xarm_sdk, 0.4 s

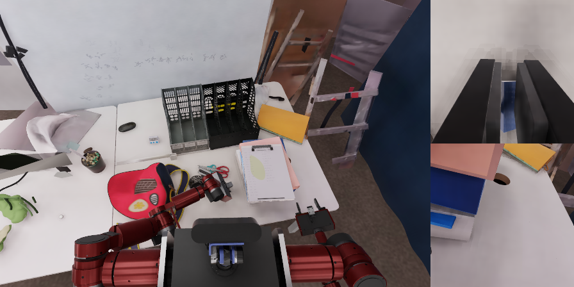R 291 -438 161, 94 0 -35, 11 -95 30, 78. L 426 -60 21, 15 -39 -91, -94 -34 -1, 7. Camera -82 33 1311, 54 -2 -84, -3 -100 1
right.set_servo_cartesian([291.0, -438.5, 161.0, 139.9, -62.5, 43.7])
right.set_gripper_position(845)
left.set_servo_cartesian([426.4, -59.8, 21.5, -179.6, -24.8, -70.3])
left.set_gripper_position(74)

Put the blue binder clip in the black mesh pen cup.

left.set_servo_cartesian([398.7, -41.8, 19.5, -179.7, -23.8, -68.7])
left.set_gripper_position(62)
